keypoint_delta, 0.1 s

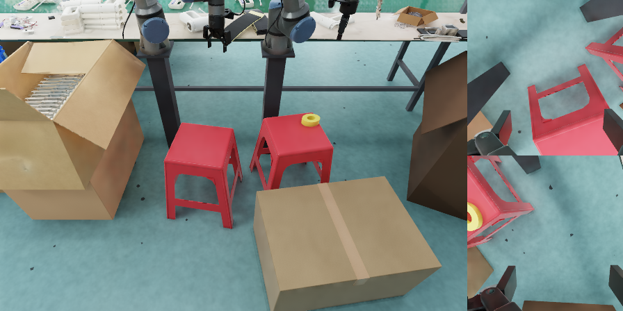R 519 640 1388, -2 100 1, 38 0 92, 87. L -86 696 1366, -2 100 -5, 84 -1 -54, 87. Camera 1449, 0 73 68, 100 1 0

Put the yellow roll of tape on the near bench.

R489538435514501491484500510 L499556457505500502485498485
